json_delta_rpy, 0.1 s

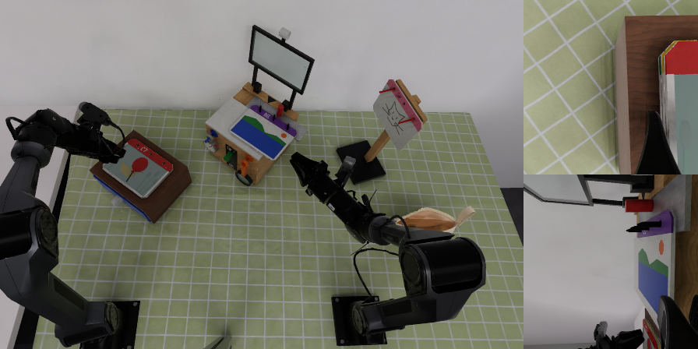R 364 -144 176, 79 61 -5, -4 -2 -100, 14. L 412 322 127, 35 -37 -86, -57 -81 12, 30. Camera -9 4 851, 44 -8 -90, -2 -100 7

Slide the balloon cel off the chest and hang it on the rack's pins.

{"right": {"position": {"x": -13.5, "y": 22.6, "z": -5.7}, "rotation": {"roll": -0.6, "pitch": 0.5, "yaw": 2.6}}, "left": {"position": {"x": -2.8, "y": -4.0, "z": 0.5}}}
